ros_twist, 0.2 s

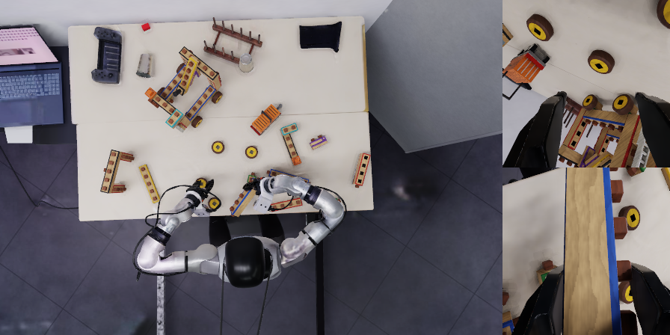R 220 -18 147, -9 63 -77, 40 74 55, 43. L 262 142 141, 53 -38 -76, 0 89 -45, 51. Camera 240 -24 1505, 5 -1 -100, -9 -100 0

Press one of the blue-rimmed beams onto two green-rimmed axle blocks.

right_twist: {linear: {x: -0.036, y: -0.052, z: 0.050}, angular: {x: -0.07, y: -0.39, z: 0.61}}
right_gripper: {position: 0.000}
left_twist: {linear: {x: -0.106, y: -0.215, z: 0.052}, angular: {x: -0.44, y: 0.05, z: -1.15}}
left_gripper: {position: 0.051}
